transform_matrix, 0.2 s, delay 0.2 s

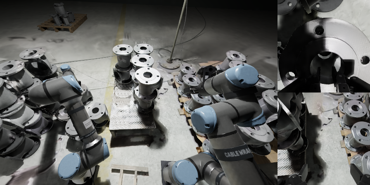R 369 -356 626, 48 2 -88, 2 -100 -2, 87. L 696 622 192, 1 0 -100, 97 -22 1, 27. Camera -52 -43 1112, 64 1 -77, 5 -100 3
right matrix: 0.876 0.019 0.482 0.369 0.009 -1.000 0.023 -0.356 0.482 -0.016 -0.876 0.626; gripper: 0.087
left matrix: 0.222 0.975 0.007 0.696 0.975 -0.223 0.004 0.622 0.006 0.006 -1.000 0.192; gripper: 0.027

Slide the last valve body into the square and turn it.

left matrix: -0.067 0.998 0.002 0.681 0.998 0.067 0.004 0.601 0.004 0.002 -1.000 0.191
